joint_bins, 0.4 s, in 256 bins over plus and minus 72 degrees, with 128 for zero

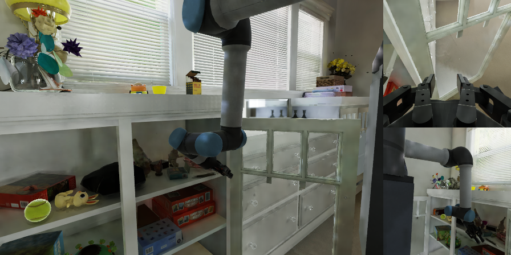R joints -197 -6 91 -169 -142 97, 499 -212 56, -29 -73 -62, -93 37 0, 36. Camera 120 539 349, 59 -80 -11, -81 -59 -2

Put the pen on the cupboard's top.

128 134 102 146 128 127 108
